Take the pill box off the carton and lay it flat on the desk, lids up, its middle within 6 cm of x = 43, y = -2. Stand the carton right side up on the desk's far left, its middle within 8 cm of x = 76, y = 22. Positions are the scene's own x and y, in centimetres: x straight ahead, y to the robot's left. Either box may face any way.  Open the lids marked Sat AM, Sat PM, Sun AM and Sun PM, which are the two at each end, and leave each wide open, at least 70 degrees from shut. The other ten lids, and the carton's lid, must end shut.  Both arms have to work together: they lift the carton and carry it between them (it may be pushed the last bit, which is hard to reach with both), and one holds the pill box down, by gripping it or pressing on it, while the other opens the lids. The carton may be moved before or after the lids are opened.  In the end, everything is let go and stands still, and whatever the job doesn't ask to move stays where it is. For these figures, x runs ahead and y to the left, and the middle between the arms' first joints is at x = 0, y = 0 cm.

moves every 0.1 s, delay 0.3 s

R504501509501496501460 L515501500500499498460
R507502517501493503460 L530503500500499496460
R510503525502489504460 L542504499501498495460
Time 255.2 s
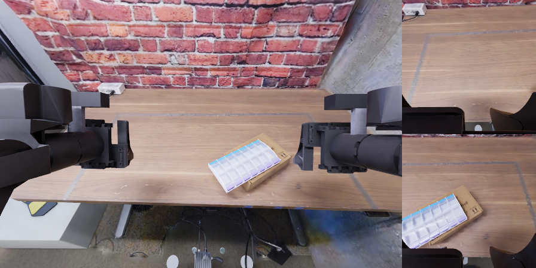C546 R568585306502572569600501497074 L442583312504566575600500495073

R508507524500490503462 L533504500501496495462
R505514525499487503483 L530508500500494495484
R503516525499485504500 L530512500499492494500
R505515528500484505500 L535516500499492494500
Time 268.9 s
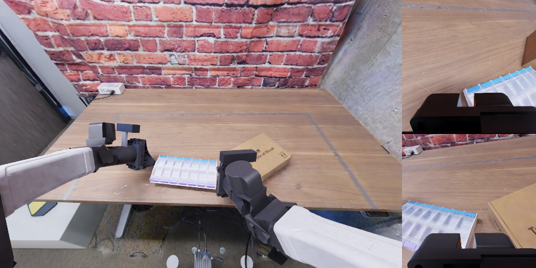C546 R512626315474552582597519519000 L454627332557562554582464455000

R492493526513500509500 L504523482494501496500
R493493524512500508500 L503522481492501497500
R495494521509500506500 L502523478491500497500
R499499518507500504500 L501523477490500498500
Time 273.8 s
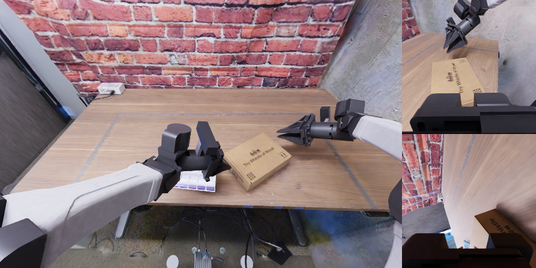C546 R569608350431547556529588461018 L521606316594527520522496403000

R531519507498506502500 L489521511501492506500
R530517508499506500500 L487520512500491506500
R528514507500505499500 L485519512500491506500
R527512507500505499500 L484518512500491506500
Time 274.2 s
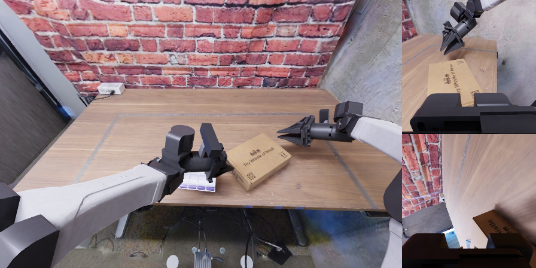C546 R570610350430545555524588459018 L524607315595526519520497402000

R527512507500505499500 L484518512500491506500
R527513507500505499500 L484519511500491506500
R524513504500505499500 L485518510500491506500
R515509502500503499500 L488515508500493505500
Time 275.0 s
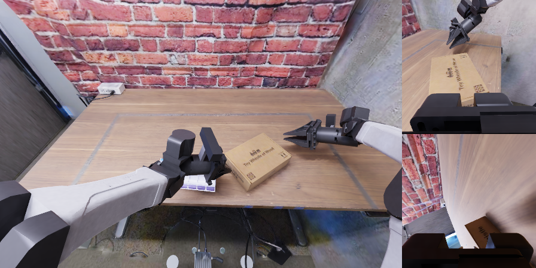C546 R578613351432545558521587456018 L522612317592530524526499403000

R499501502
R500501502
R501501502 L500501498
hold
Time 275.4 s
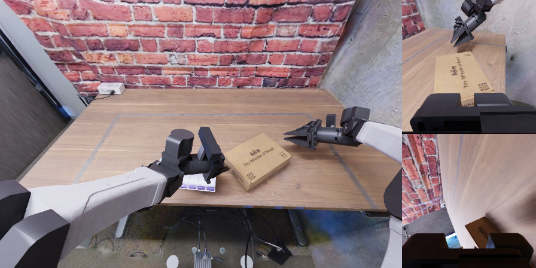C546 R578613351432545558521587456018 L520612318592530526528500404000

hold
hold
hold
L501498500
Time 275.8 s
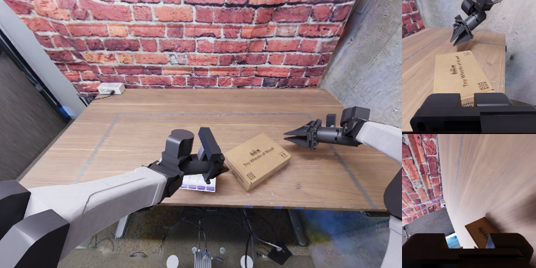C546 R578613351432545558521588457018 L520612318591531526528499404000

L501498500
L501498500
L501498500
L501498500
L501498500
L501498500
R499512500 L502511501
R498524500 L503524501
R497534498 L504532502
R494541495 L504534502
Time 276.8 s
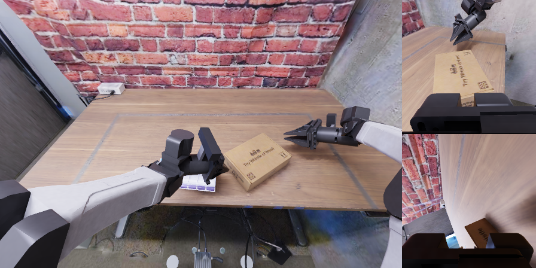C546 R578613352433545559522588458018 L520613318591532526528498404000

R493541493497500501500 L505525502503500498500
R492536494 L507516503505500498500
R493525495 L510505505505500497500
R493516495 L513500506505500497500
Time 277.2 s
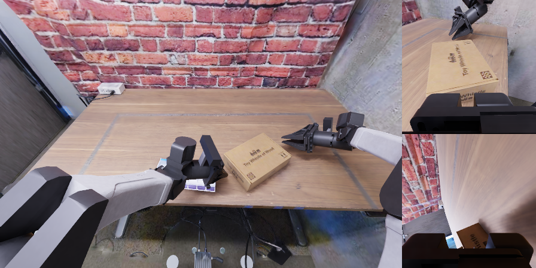C546 R578622352433545559523588459018 L520625318591535524528495404000

R493509494 L514496507505500498500
R492506493 L516492510504499498500
R490503491497500502500 L518488511505499498500
R489500491497500502500 L518488510504499498500
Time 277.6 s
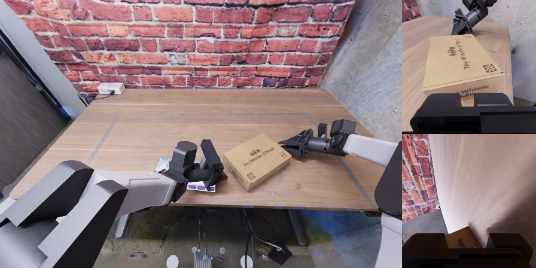C546 R577628352434545560524588460018 L521629320591534524528495404000

R489498490497500502500 L515492508503498499500
R489495491497500502500 L513495507
R489492491 L511496505
R489488491 L510495504
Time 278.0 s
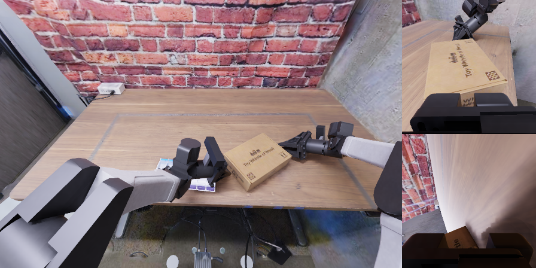C546 R576630351433546559524588459018 L525626322592532525526498404000

R489486491 L508495502
R490481492 L507496501
R491478494 L506495499
R491478494 L505493499
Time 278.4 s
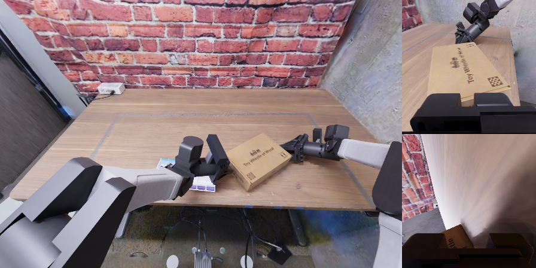C546 R574632349432546557523587457018 L526624324592531525527500404000

R493478496 L505492499
R493478495 L506490499
R493478495 L506489500
R493479495 L506488501
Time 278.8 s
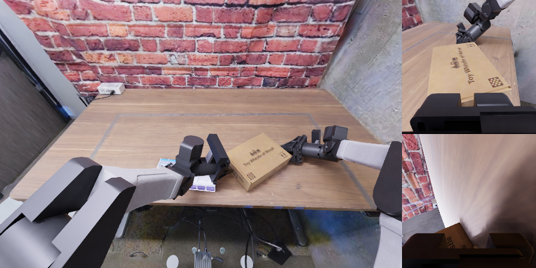C546 R573632349433547557523587456018 L526625323591532525527498404000

R493479495 L506488501
R494478495 L506488501
R494479496 L506488501
R494482497 L506488501
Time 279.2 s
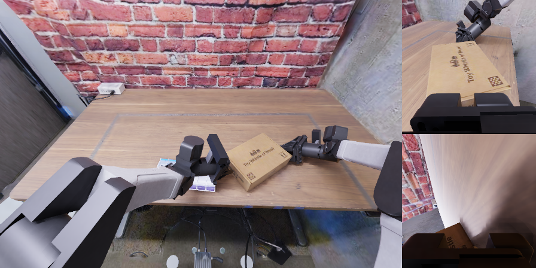C546 R573632349433547558524587456018 L526625323591532525527498404000

R494488497 L506488501
R495496496 L506488500
R495500496499499503500 L505488501502500498500
R495500496499499503500 L505488501503501498500
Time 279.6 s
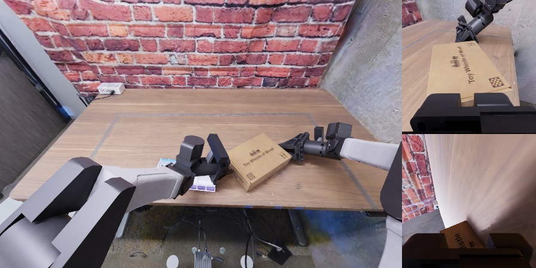C546 R572627349435547559524587458018 L526625323591533526528497404000

R496500496499498503500 L505489501503502497500
R496500496499498502500 L505489501504502497500
R496500496499498502500 L505489501503502497500
R496500496499498502500 L505489501504502497500
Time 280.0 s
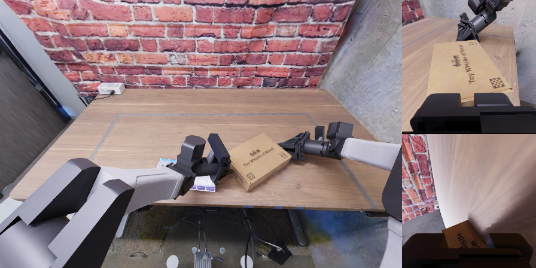C546 R572627349435547560524587458018 L526625323590534527530496405000

R496500496499498502500 L505489501504502498500
R492496494499496504500 L505488504505501497500
R487492492500494506500 L505486506507501497500
R487486493501494506500 L506479508508501496500
R487481493501494506500 L507473509509501496500
R487473493501494506500 L506466509509501496500
R487465493501494506500 L506459509509501496500
R488455494502494506500 L506452510509501496500
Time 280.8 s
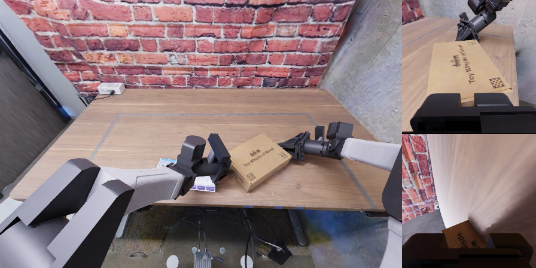C546 R572627349435547560524588458018 L526625323590535527530496405000

R488447495502494506500 L506449511510501496500
R489445496503494506500 L506449512510501495500
R489447496502494506500 L506451511510501495500
R488459494501494506500 L505463510509501496500
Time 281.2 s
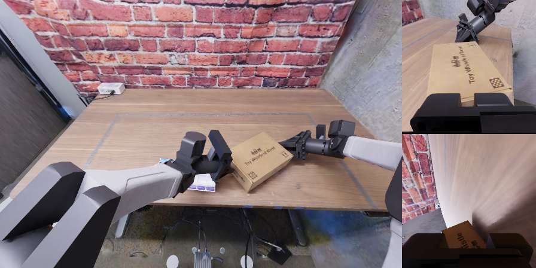C546 R572622348435547559524587458018 L526618322590535526530495405000

R488470493500495506500 L505473509508501496500
R488478492500495506500 L504481509508501497500
R488480493500495506500 L505483509508501497500
R488480493501495506500 L505482510508501496500
